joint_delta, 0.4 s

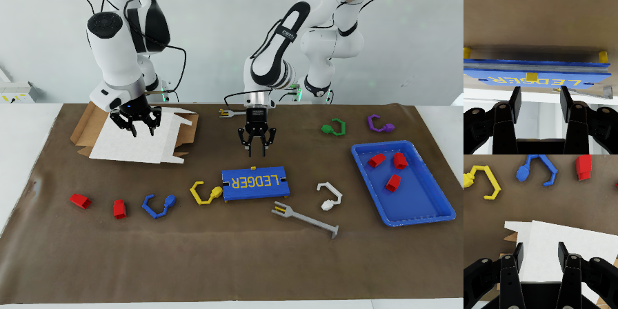R joints 1 -9 11 -116 1 108 8, 501 -288 232, 1 -1 -100, 9 -100 1, 49. L joints -10 1 -38 -139 97 146 49, 474 74 78, 80 1 -60, -5 100 -5, 48. Camera 1041 -46 876, -58 3 -82, 2 100 2

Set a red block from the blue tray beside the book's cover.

R500500500500500500500499 L545396564434399643464501
